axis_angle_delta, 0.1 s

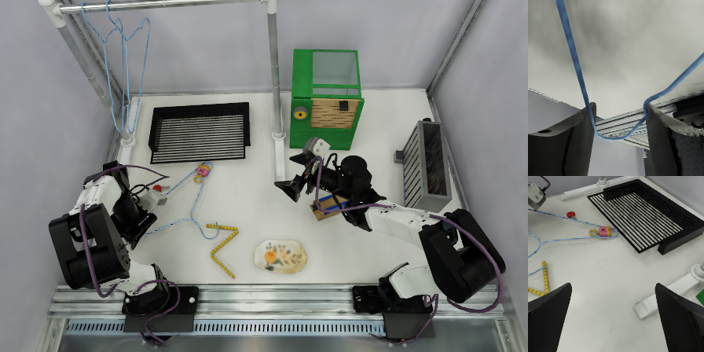R 298 -37 190, 48 87 -7, 87 -49 -1, 84. L 161 417 52, -11 7 -99, -59 -81 0, 51. Camera -174 -13 980, 50 4 -87, 0 -100 -4

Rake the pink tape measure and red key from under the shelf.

right gripper: 8.4
left position: -1.7 0.4 0.1; rotation: -0.17 0.49 -0.85 2.8; gripper: 1.1
